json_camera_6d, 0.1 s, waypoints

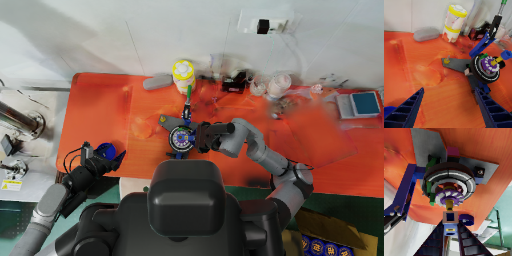R -4 43 1085, -45 4 89, -9 99 -10, 20. L -306 83 1058, 53 -59 60, 84 31 -44, 79. Camera 1244, 0 -31 -95
{"right": {"position": [-0.004, 0.043, 1.085], "rotation": [0.886, 0.126, 0.445, -0.092, 0.991, -0.097], "gripper": 0.020}, "left": {"position": [-0.306, 0.083, 1.058], "rotation": [-0.071, -0.742, -0.667, 0.845, 0.311, -0.436], "gripper": 0.079}}

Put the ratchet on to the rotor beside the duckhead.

{"right": {"position": [-0.004, 0.043, 1.087], "rotation": [0.886, 0.135, 0.443, -0.100, 0.990, -0.102], "gripper": 0.000}, "left": {"position": [-0.306, 0.083, 1.058], "rotation": [-0.073, -0.742, -0.666, 0.844, 0.310, -0.437], "gripper": 0.079}}
